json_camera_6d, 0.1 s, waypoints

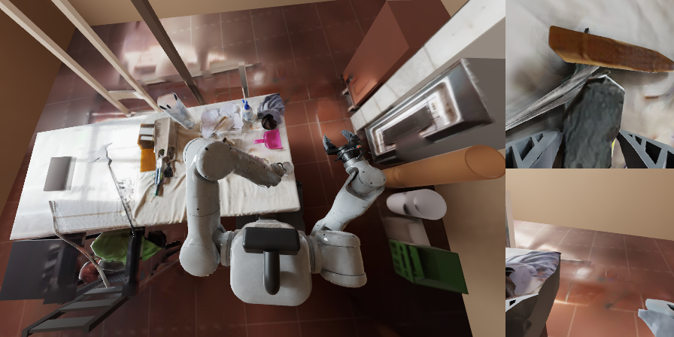R 386 -158 670, -19 -84 51, 97 -25 -5, 79. L 36 0 868, -17 -12 98, -59 -78 -20, 39. Camera 870, -9 -22 -97
{"right": {"position": [0.386, -0.158, 0.670], "rotation": [-0.166, -0.484, -0.859, 0.968, -0.248, -0.047], "gripper": 0.079}, "left": {"position": [0.036, 0.000, 0.868], "rotation": [-0.786, 0.615, -0.066, -0.593, -0.780, -0.199], "gripper": 0.039}}

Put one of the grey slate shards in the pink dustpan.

{"right": {"position": [0.386, -0.158, 0.670], "rotation": [-0.166, -0.484, -0.859, 0.968, -0.248, -0.047], "gripper": 0.079}, "left": {"position": [0.036, 0.000, 0.868], "rotation": [-0.782, 0.619, -0.073, -0.597, -0.778, -0.197], "gripper": 0.028}}
